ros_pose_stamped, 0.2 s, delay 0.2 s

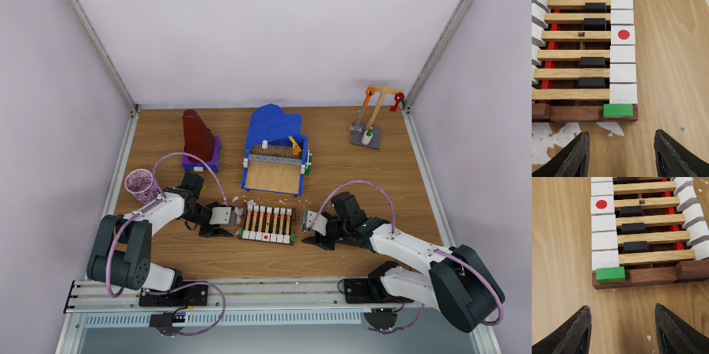R 166 -99 56, 14 70 -70, 98 -20 0, 42. L 189 140 58, -10 -70 -71, -99 13 2, 43. Camera -146 26 968, 50 0 -87, -1 -100 -1
right_pose: {position: {x: 0.1662, y: -0.0989, z: 0.0558}, orientation: {x: -0.713, y: -0.583, z: -0.301, w: 0.248}}
right_gripper: {position: 0.0421}
left_pose: {position: {x: 0.1892, y: 0.1401, z: 0.0577}, orientation: {x: 0.612, y: -0.692, z: 0.248, w: 0.292}}
left_gripper: {position: 0.0428}

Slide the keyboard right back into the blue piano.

right_pose: {position: {x: 0.1574, y: -0.0881, z: 0.0580}, orientation: {x: -0.700, y: -0.605, z: -0.282, w: 0.253}}
right_gripper: {position: 0.0426}
left_pose: {position: {x: 0.1892, y: 0.1401, z: 0.0576}, orientation: {x: 0.612, y: -0.692, z: 0.247, w: 0.292}}
left_gripper: {position: 0.0434}
